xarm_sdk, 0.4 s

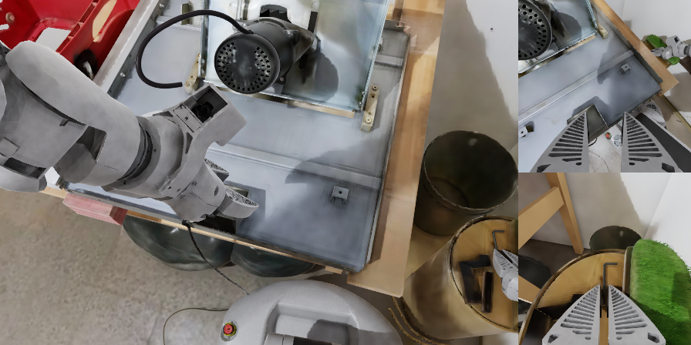R 563 -439 -217, 65 7 -75, 11 -99 0, 11. L 439 148 301, 26 -22 -94, -65 -76 0, 59. Camera 230 29 827, 42 15 -90, 17 -98 -9
right.set_servo_cartesian([563.4, -439.3, -216.6, 179.9, -41.1, 6.3])
right.set_gripper_position(78)
left.set_servo_cartesian([438.7, 147.6, 300.9, 179.9, -20.1, -40.4])
left.set_gripper_position(419)

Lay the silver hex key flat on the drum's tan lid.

right.set_servo_cartesian([561.9, -439.1, -186.5, 179.9, -41.0, 6.4])
left.set_gripper_position(427)
